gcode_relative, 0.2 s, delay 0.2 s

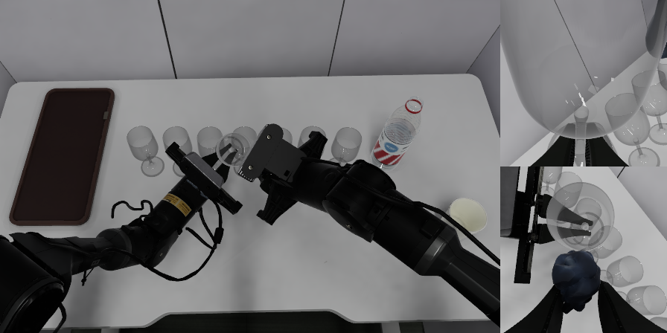R 303 -25 279, 54 41 -74, 79 -56 27, 24. L 383 44 192, 82 -57 -11, -56 -72 -42, 7. Camera -4 1 866, 47 0 -88, 0 -100 0

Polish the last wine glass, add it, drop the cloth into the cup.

T1 G91 G1 X0.3 Y-0.1 Z0.7 A0.0 B0.0 C0.0 S0.0
T2 G91 G1 X0.0 Y0.0 Z0.0 A0.0 B0.0 C0.0 S0.0
